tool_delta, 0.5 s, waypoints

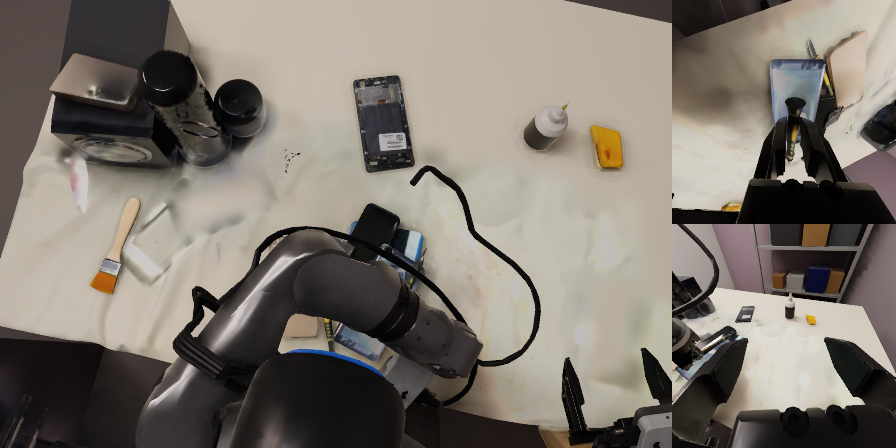R 296 768 -7, -13 26 96, 99 4 12, 82. L 74 889 44, -28 94 21, -84 -35 42, 14. Camera 965, 0 98 19, 100 0 0

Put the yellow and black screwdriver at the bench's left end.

R491481514514494476500 L565691570520512518486
